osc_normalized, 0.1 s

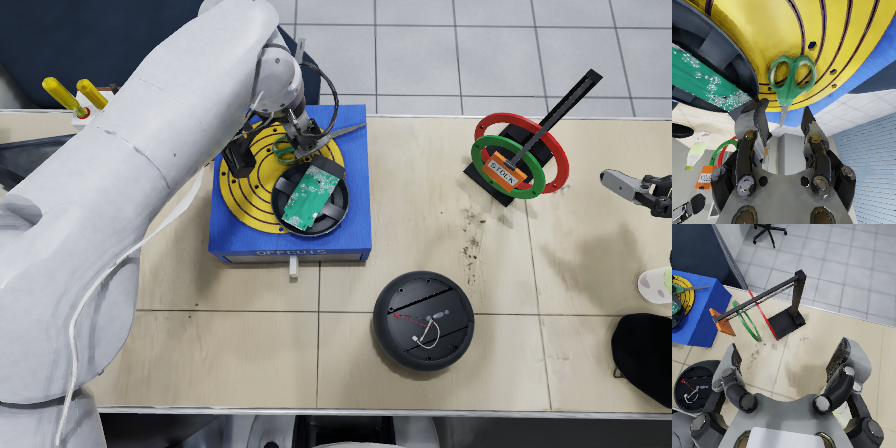R 457 -348 296, 79 22 -58, 27 -96 0, 121. L 566 91 151, 10 -18 -98, 88 48 0, 41. Camera 240 37 753, 28 0 -96, 1 -100 0

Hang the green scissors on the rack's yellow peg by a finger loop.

[0.000, 0.000, 0.000, 0.000, 0.000, 0.000, -1.00, 0.004, -0.007, -0.038, 0.000, 0.000, 0.000, 0.32]
